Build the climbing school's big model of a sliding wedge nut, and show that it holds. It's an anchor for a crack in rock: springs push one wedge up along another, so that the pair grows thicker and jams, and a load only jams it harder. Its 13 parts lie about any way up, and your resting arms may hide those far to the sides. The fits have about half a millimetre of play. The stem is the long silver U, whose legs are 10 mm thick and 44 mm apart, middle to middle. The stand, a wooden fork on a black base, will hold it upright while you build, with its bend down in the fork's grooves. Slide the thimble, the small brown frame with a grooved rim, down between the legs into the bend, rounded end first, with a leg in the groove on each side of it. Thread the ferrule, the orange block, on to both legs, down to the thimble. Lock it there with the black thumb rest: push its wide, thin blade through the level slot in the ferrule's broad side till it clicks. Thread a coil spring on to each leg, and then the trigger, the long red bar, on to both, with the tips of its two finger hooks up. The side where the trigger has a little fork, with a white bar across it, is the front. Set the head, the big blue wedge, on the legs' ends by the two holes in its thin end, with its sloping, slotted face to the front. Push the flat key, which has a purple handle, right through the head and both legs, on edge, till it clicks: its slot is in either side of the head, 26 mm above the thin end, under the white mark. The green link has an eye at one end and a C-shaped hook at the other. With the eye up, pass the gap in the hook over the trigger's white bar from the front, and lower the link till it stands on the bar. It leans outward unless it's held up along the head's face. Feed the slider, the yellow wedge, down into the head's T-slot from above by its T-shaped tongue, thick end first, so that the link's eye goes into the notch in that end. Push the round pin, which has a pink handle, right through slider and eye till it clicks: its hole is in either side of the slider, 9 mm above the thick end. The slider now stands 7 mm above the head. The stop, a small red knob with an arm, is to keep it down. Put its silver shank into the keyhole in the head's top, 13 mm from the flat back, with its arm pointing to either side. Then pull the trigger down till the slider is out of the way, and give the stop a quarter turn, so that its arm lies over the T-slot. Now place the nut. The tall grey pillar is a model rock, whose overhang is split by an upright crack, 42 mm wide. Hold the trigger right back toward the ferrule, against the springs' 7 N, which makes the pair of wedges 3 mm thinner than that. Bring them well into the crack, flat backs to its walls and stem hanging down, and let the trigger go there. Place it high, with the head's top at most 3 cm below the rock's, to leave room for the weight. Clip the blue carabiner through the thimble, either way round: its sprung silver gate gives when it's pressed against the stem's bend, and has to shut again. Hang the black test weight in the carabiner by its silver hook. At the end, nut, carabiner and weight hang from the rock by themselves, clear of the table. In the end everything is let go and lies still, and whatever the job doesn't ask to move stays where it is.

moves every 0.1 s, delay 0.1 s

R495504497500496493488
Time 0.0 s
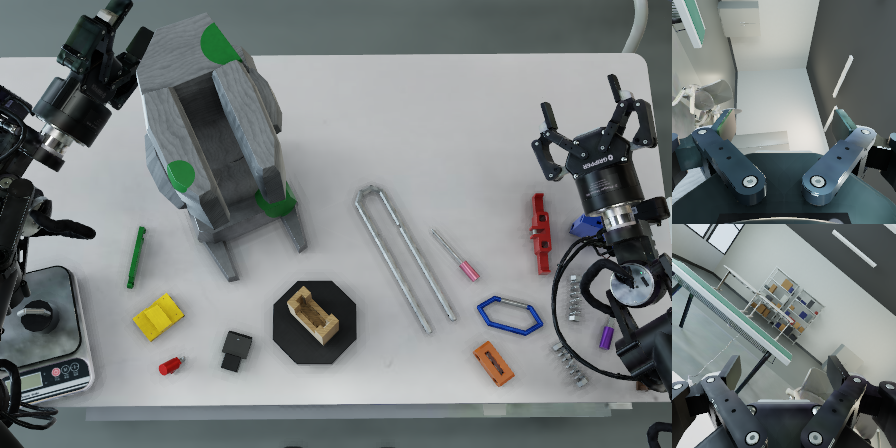C574 R579725363478492597576437512088e603703245 L443696373552487584495401487088e405690259

R490507493499493487489
R487511490499490481492
R482512488499487478500
R479516485498484474500
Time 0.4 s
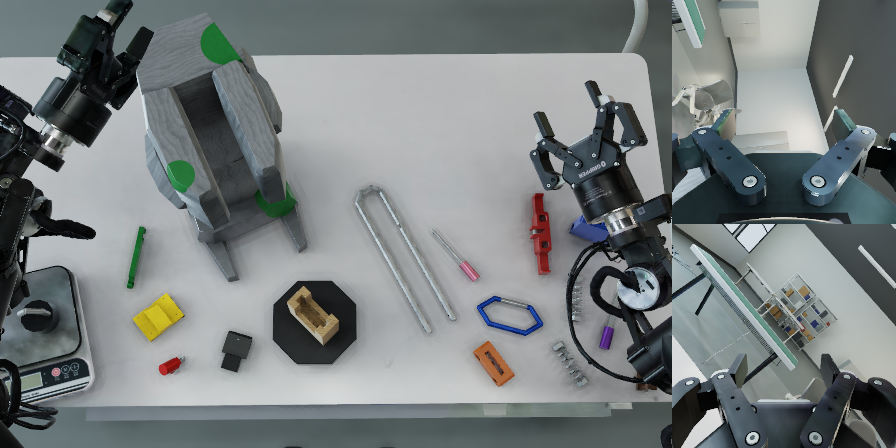C574 R572731358461504592551418525076e606699246 L443696373552487584495401487088e405690259

R477518483498482471500
R477520482499481471500
R477520481499480471500
R476521480499479472500
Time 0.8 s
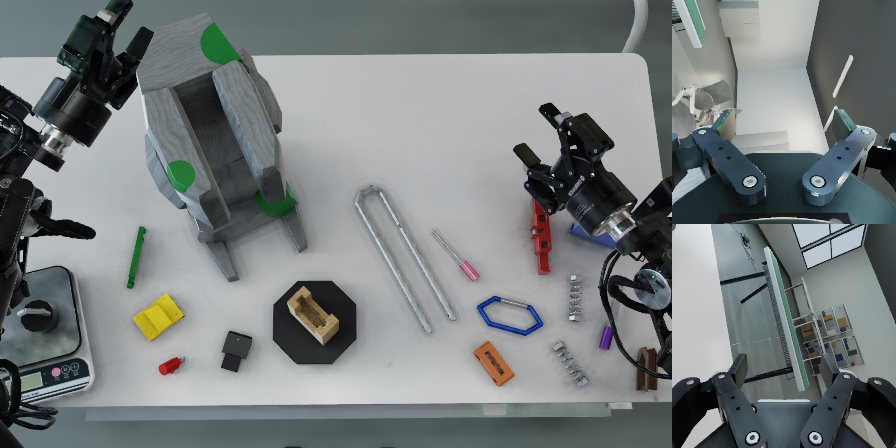C574 R563739351444524579510407535076e608693247 L443696373552487584495401487088e405690259

R477521480499479472500
R476522478499479472500
R476522478499478472500
R476522477499477473500
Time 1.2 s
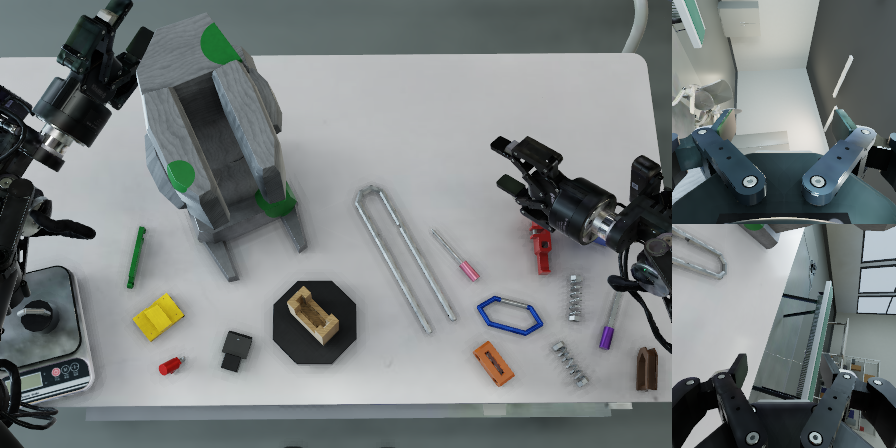C574 R554750342438551560461414534076e608687252 L443696373552487584495401487088e405690259

R475522477499477474500
R474523475500476474500
R474523474500476474500
R476523473500476474500
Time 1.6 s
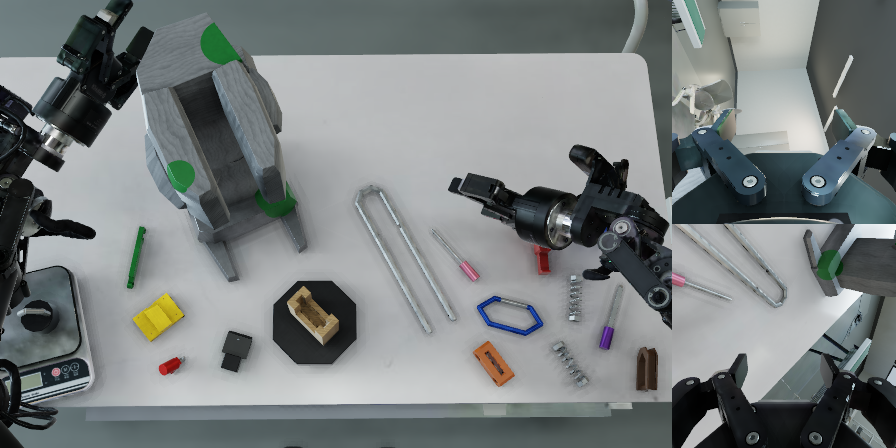C574 R545761332447575539423438516076e603682259 L443696373552487584495401487088e405690259

R477523473501475475500
R480523473502475475500
R483523472503476475500
R485521474504477478500
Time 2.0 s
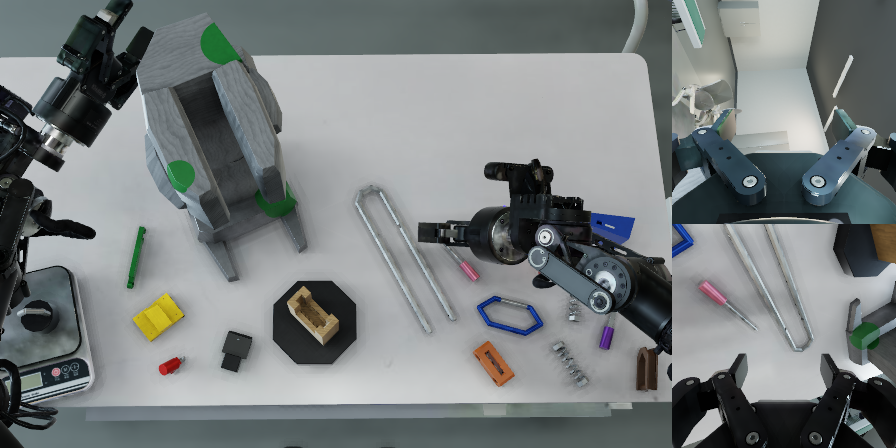C574 R538771321468591525406471485076e595681266 L443696373552487584495401487088e405690259

R487520476504478480500
R491519479503480482500
R491518480503482485500
R493522490502489491500
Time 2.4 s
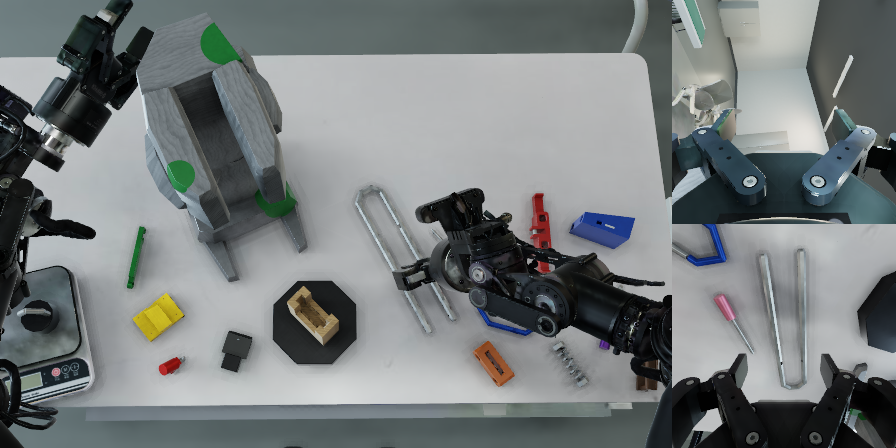C574 R535779312486596523410497457076e586682270 L443696373552487584495401487088e405690259

R493526498501495496500e478508505
R498517501e486504503
R499505500
hold
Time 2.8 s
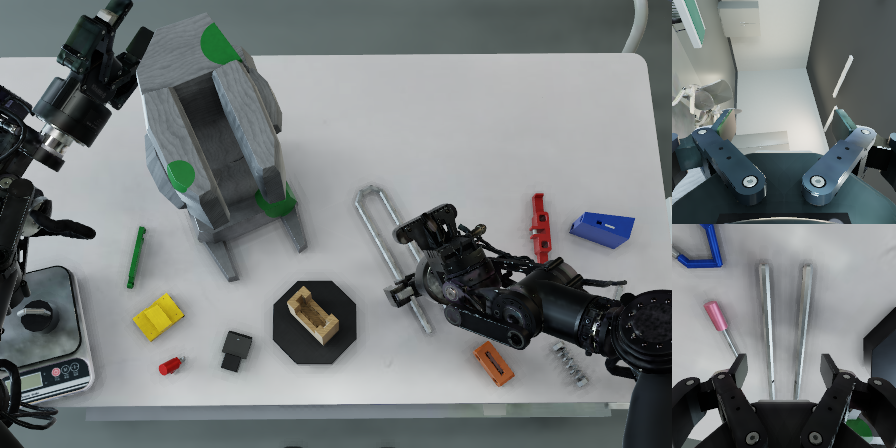C574 R533786311488597523412501453076e580684271 L443696373552487584495401487088e405690259

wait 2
R499502503
R498505504
R497507503
R498508502
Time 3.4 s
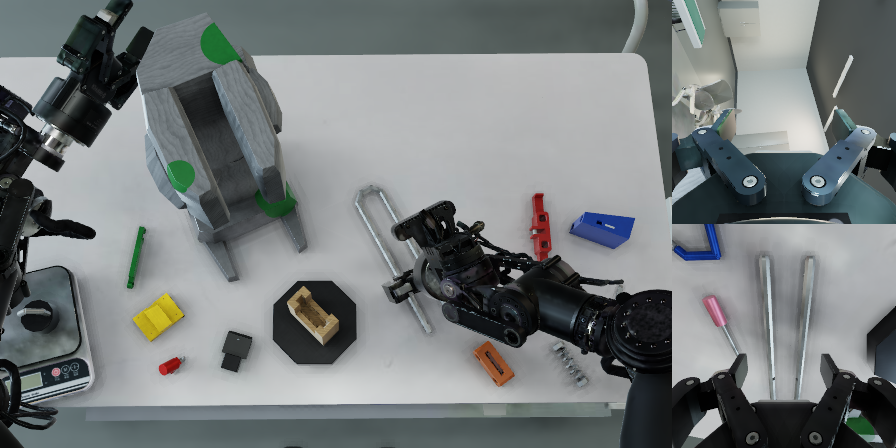C574 R532787314488596524411501453076e578685271 L443696373552487584495401487088e405690259

R499511502
R499513501
R499514500
R499514500
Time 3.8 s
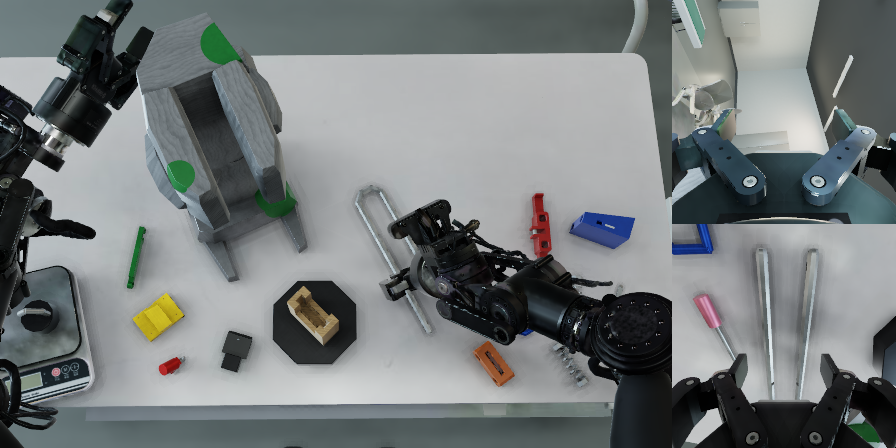C574 R531791315488596524412501453076e575688271 L443696373552487584495401487088e405690259

R499516501
R498518501
R498514500
R499510499
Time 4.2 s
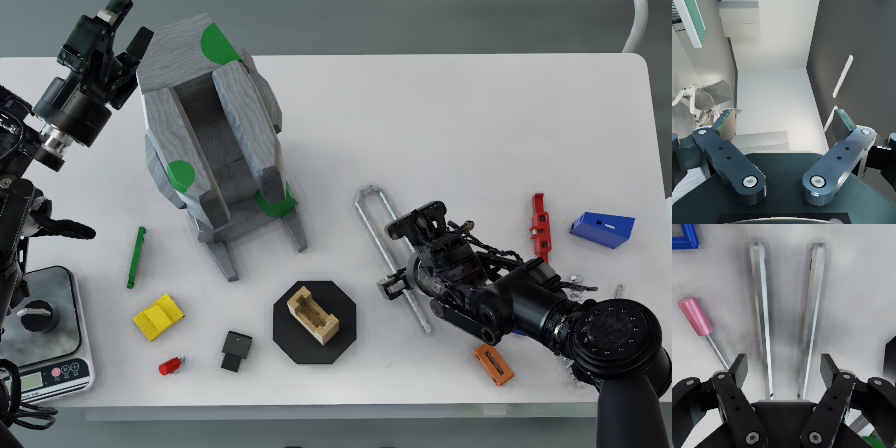C574 R531797316488596524412501453076e572692270 L443696373552487584495401487088e405690259

R500505500
R501502499
R500501498
R501501498
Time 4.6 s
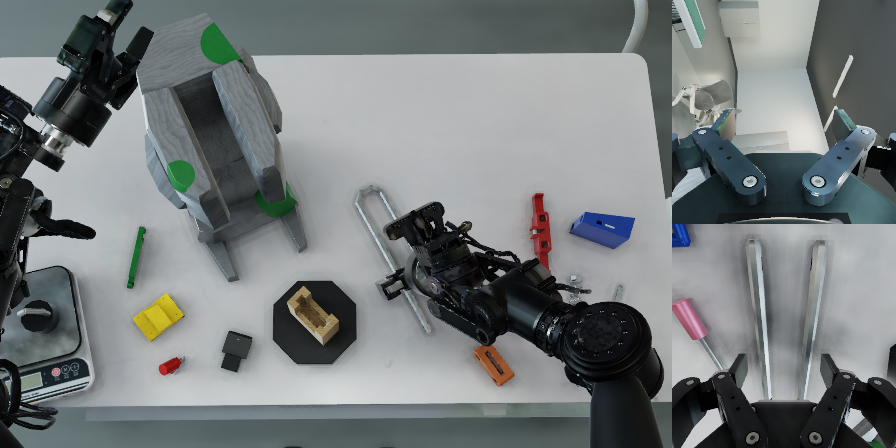C574 R531798316488596524412501453076e570693270 L443696373552487584495401487088e405690259

R501501499
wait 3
R500501499
R500502499
R500502499501500501500
R500502500
R501503499
R501502500
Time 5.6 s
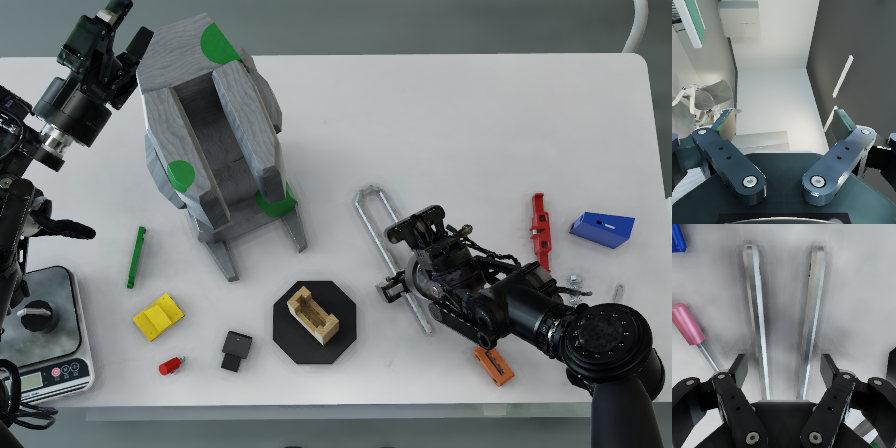C574 R531799315488596524412501453076e571693270 L443696373552487584495401487088e405690259

R500502500
R499502501
R499502500
R499502500
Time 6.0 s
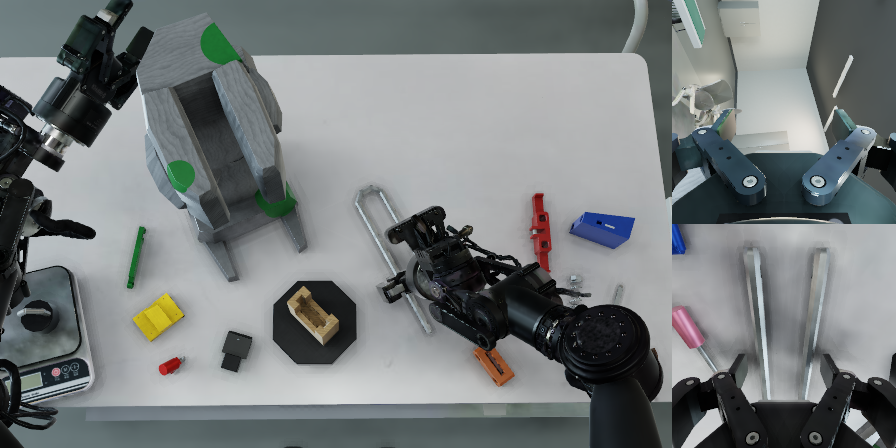C574 R531799315488596524412500453076e570694269 L443696373552487584495401487088e405690259

hold
R500500500
hold
R500499500
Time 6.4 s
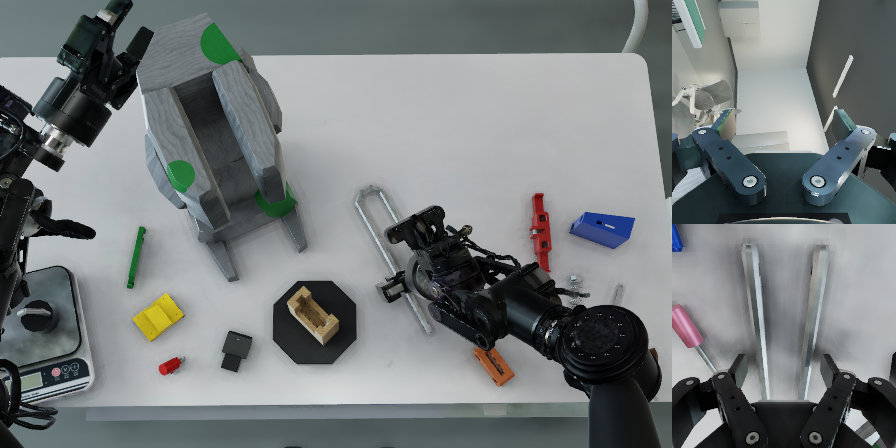C574 R530799315487596524412500453077e570694269 L443696373552487584495401487088e405690259

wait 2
R501496501
R500493501
R500494502500500500460
R499497501500500500460
R500499501500500501460
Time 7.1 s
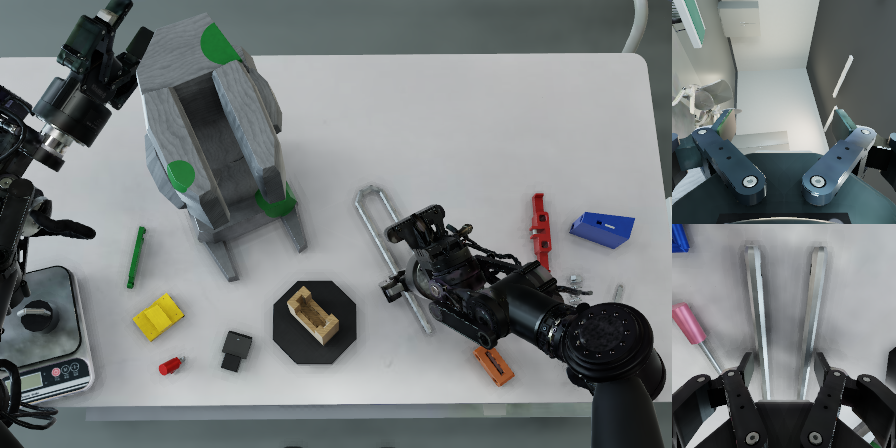C574 R531798315488596524412501453054e571693270 L443696373552487584495401487088e405690259

R499499501501500501460
R500499501501501500460
R500499501500501500460
hold
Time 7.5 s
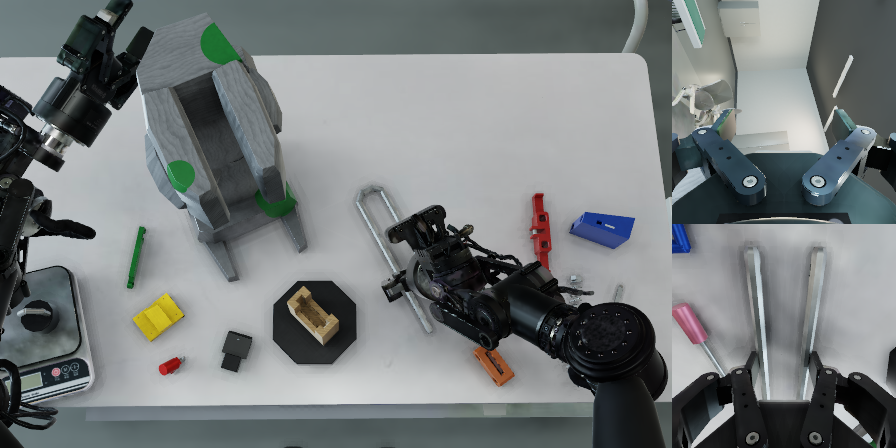C574 R531798315488596524411501454054e571693270 L443696373552487584495401487088e405690259

hold
hold
hold
R499486500 L488500495
R500472500 L477500490
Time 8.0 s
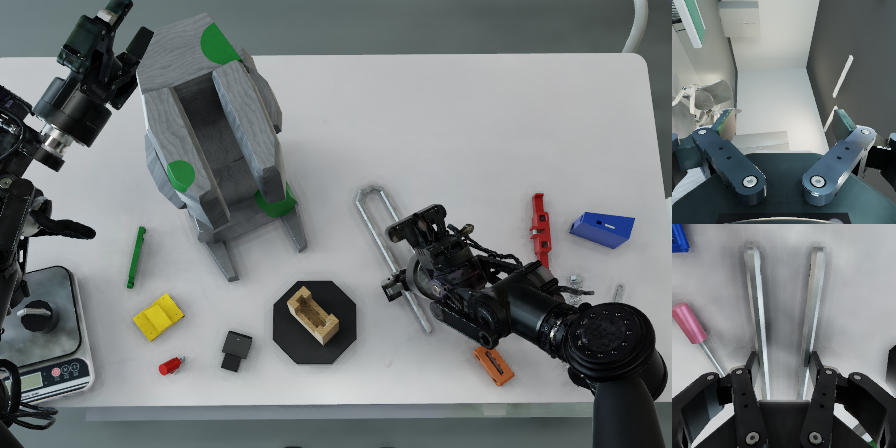C574 R530795315487596524411500454054e574689270 L441696372553487584495401487088e403689258

R498458500499501504490 L463500485
R496451499497504508490 L457500482
R485447494492508517490 L456509472497500501500
R475446488489511525490 L458518464494501502500
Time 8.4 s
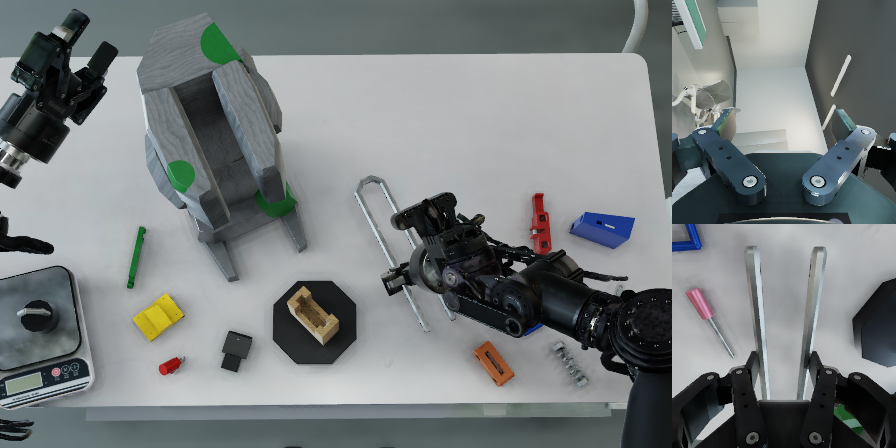C574 R526778313476595519410485460054e582682271 L428697365553488584495401488088e397688251

R468449484487512529490 L471525453491503503500e473495458
R465454481486511530490 L484528446489504503500e473491453
R462458479485510531490 L499529441487505503483
R462461477484510530490 L505527440486506503483
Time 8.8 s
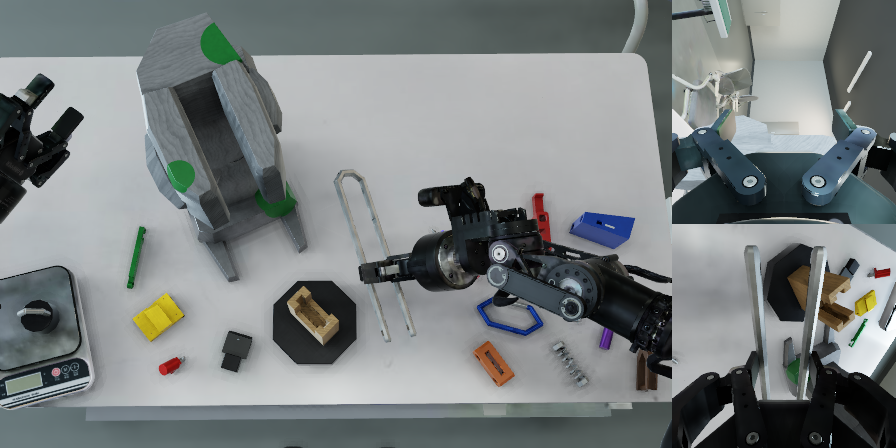C574 R510758305439579509422441481054e593680267 L421707344558501581498400503083e387683237

R461465475482510529490 L512523441485507502488
R459467474481510529490 L515524442484507501500
R459471473480509528490 L520524442483508500500
R458474471478508527490 L521524443482509500500
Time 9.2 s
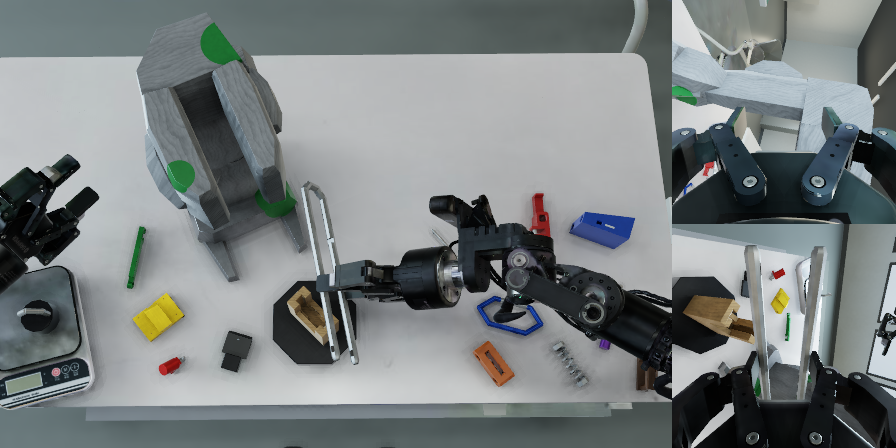C574 R494743296412548503453412510054e596687263 L428716321567518572500403524072e382671224

R456480469476508525490 L522523443481510499500
R455483468475508524490 L522522443481510499500
R456487467475506522490 L521521444482509498500
R457490468476505519490 L520519445482509498500
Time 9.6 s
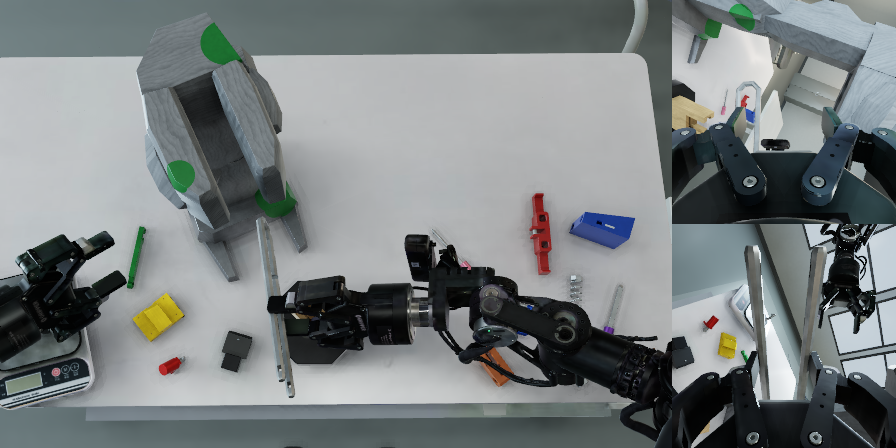C574 R476735284401516503487411544054e590700258 L437724298576533556503412548072e381661219

R461493471479503516490 L518516448483509498500
R463493472481502514490 L516512452484509498500
R469494476484502511490 L514510457486507498500
R472495477487501508490 L513508461488507498500
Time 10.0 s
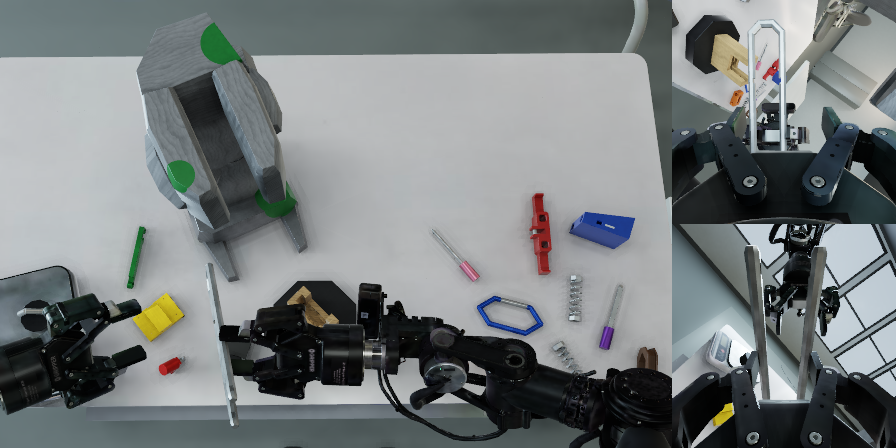C574 R461732274400497505506425566054e581711254 L444730279583541537508425565072e382657218

R485498487493500504490 L516509479493504498500
R495499495 L520510497497501499500
L515506502
L507500501
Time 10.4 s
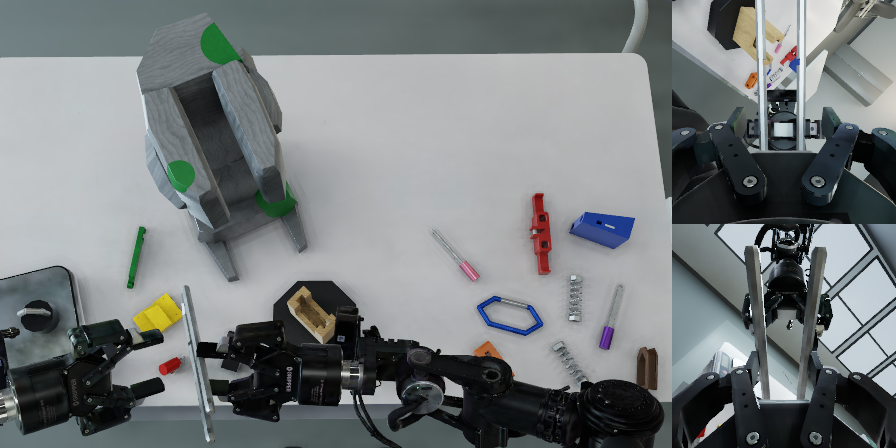C574 R457732271400494505508429570054e577714252 L450733273585543531509429570072e382657218

hold
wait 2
L506502501
L511505502499499499500
L513505502
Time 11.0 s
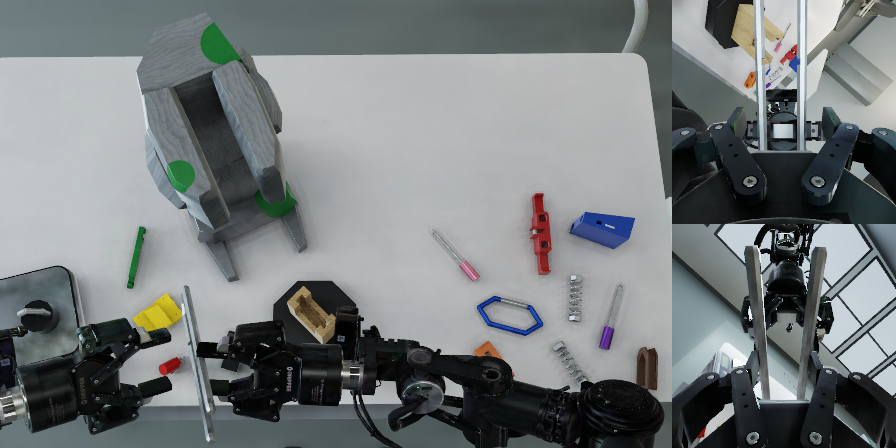C574 R457732271400494505508429570054e577714252 L452734274585543532509430571072e381659219

L513505502
L513505503
L514505504
L511504503
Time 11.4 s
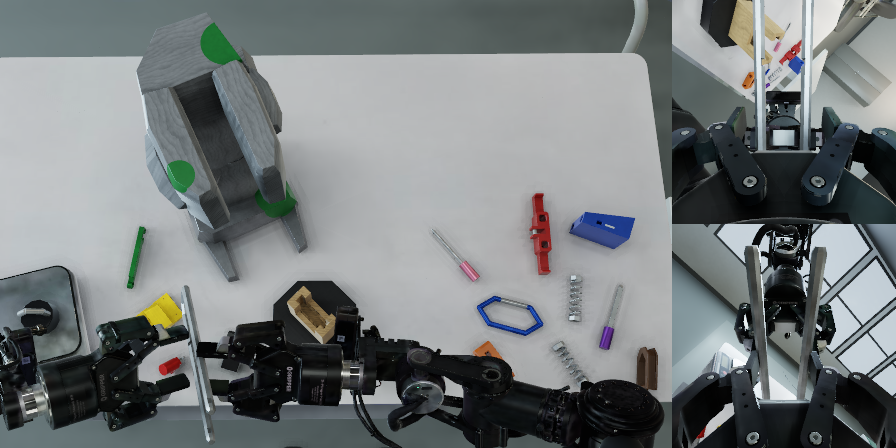C574 R457732271400494505508429570054e577714252 L457737275585543532508430571072e381663219

L509503502
L505502501499499499460
L503501501499500499460
L501501500500500500460
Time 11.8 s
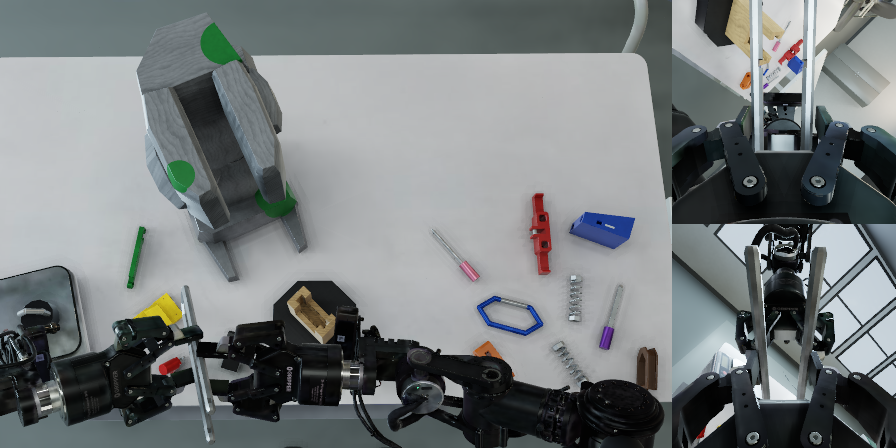C574 R457732272400494506509429570054e577714252 L459737276585542532508430571054e381666220

L501500500500500500460
L501500500500500500460
L501500500500500500460
hold
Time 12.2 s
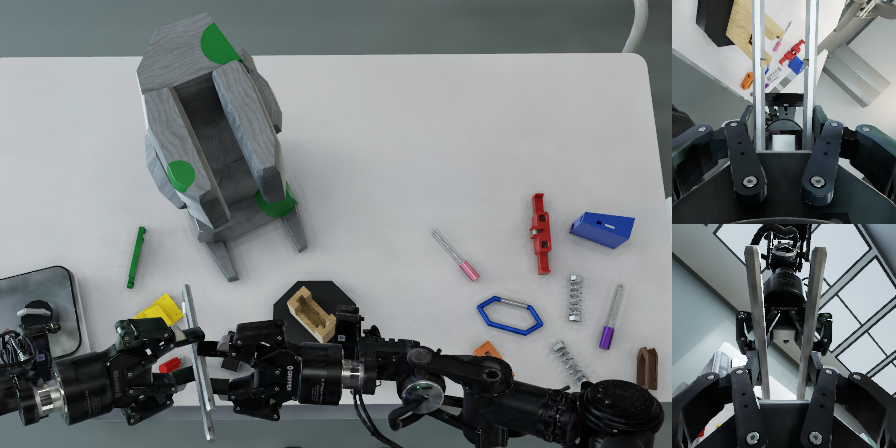C574 R457732272400494506508429570054e577714252 L459738276585542532508430571054e381666220

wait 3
R499500498500500500514
R499500498500500500514
R499499499500500500512
R501502502
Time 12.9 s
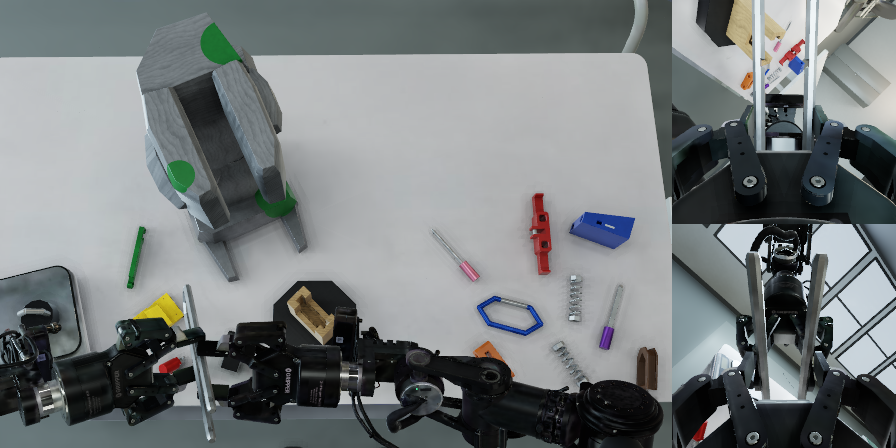C574 R457731271400493505508429570066e577714251 L459738276585542532508430571054e381666220

R501502502
R501501502
hold
R513502500
R526502499
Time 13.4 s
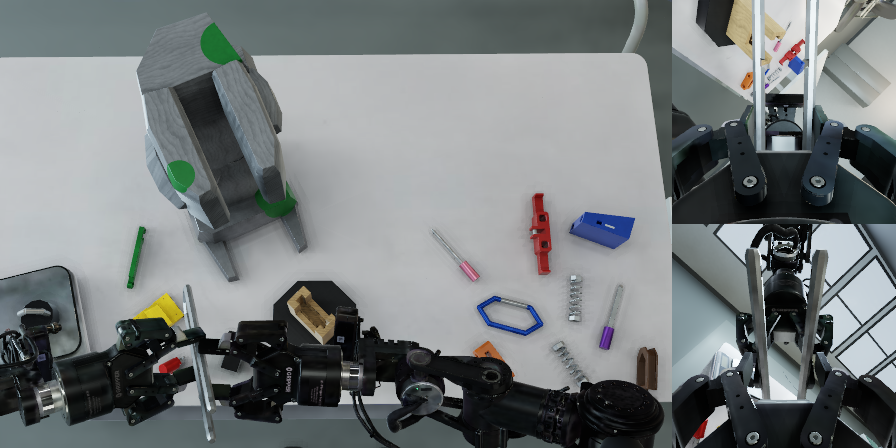C574 R458732271400494506508429570066e580713251 L459738276585542532508430571054e381666220

R540504501502500499500
R547505501503500499500
R555508508510500494500
R559510514516499489500
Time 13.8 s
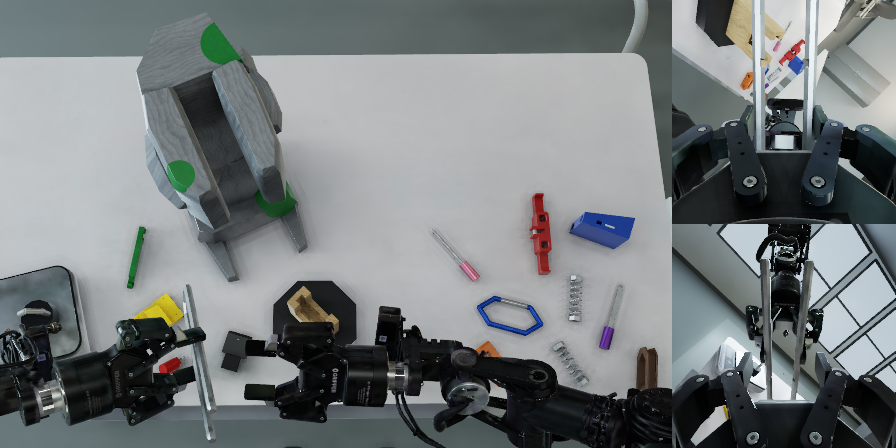C574 R479735272400499504503422563066e595706248 L459738276585542532508430571054e381666220

R563507520521499486500
R563505521522499485500
R563503522522499483500
R564502522522500482500
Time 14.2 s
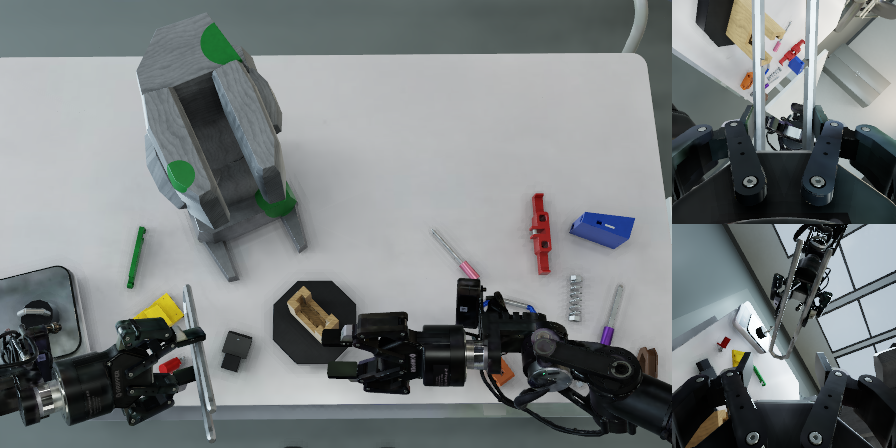C574 R501737278402518504485410540066e608694245 L459738276585542532508430571054e381666220

R564501522522500482500
R564501521520501482500
R564499521519502481500
R564498521519502480500
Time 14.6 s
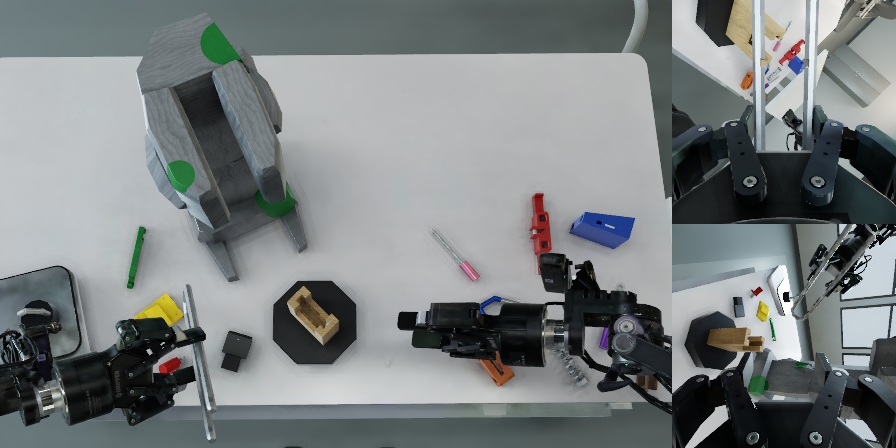C574 R528739285410542513460409514066e619679238 L459738276585542532508430571054e381666220

R563497522519502481500
R563496522518503481500
R563496520516504481500
R563494520516504481500
